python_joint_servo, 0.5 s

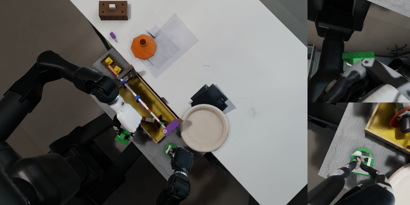R joints -33 -32 8 -2 -45 1 68, 428 -207 39, -21 20 -96, 85 52 -7, 6, tips -9 92 176, -14 122 186, -23 87 125, -40 84 125, -57 84 116. L joints -63 32 -53 -5 -13 3 -45, 316 -23 167, -71 -37 -60, 45 -89 2, 16, tips 21 100 168, 22 144 173, 26 104 118, 46 107 114, 62 108 107. Camera 437 -63 1102, 6 8 -100, 80 -61 0
right.servo_j([-0.570, -0.559, 0.133, -0.034, -0.783, 0.015, 1.195])
right.gripper.move(0.006)
right.move_thumb(-0.009, 0.092, 0.176)
right.move_index(-0.014, 0.122, 0.186)
right.move_middle(-0.023, 0.087, 0.125)
right.move_ring(-0.040, 0.084, 0.125)
right.move_little(-0.057, 0.084, 0.116)
left.servo_j([-1.107, 0.561, -0.929, -0.091, -0.222, 0.050, -0.792])
left.gripper.move(0.016)
left.move_thumb(0.021, 0.100, 0.168)
left.move_index(0.022, 0.144, 0.173)
left.move_middle(0.026, 0.104, 0.118)
left.move_ring(0.046, 0.107, 0.114)
left.move_little(0.062, 0.108, 0.107)

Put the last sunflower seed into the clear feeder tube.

right.servo_j([-0.575, -0.569, 0.132, -0.051, -0.789, 0.028, 1.188])
right.gripper.move(0.001)
right.move_thumb(-0.009, 0.091, 0.176)
right.move_index(-0.014, 0.123, 0.186)
left.gripper.move(0.000)
left.move_thumb(0.021, 0.100, 0.169)
left.move_index(0.022, 0.143, 0.173)
